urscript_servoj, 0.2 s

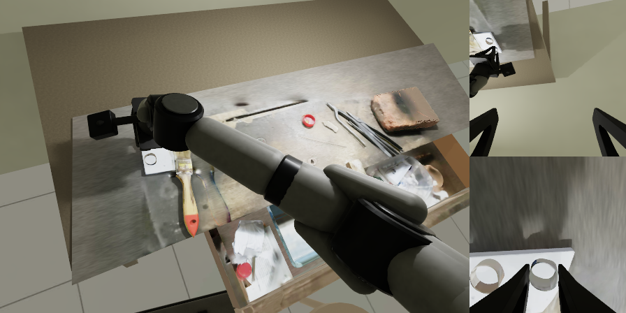R joints -43 0 -53 -62 -31 37 -62, 553 42 24, 15 15 -98, 99 6 16, 25. L joints 50 82 115 -138 23 -66 -91, 282 244 336, 58 2 -82, 1 100 3, 89. Camera 248 45 579, 38 -29 -88, -22 -95 22
servoj([-0.7431, 0.0046, -0.9289, -1.0888, -0.5323, 0.6477, -1.0741]) # right
rq_move(185) # right
servoj([0.8805, 1.4318, 2.0081, -2.4116, 0.3950, -1.1582, -1.5965]) # left
rq_move(3) # left

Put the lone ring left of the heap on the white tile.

servoj([-0.7426, 0.0011, -0.9281, -1.0816, -0.5366, 0.6359, -1.0749]) # right
rq_move(154) # right
servoj([0.8816, 1.4264, 2.0105, -2.4221, 0.3908, -1.1519, -1.5901]) # left
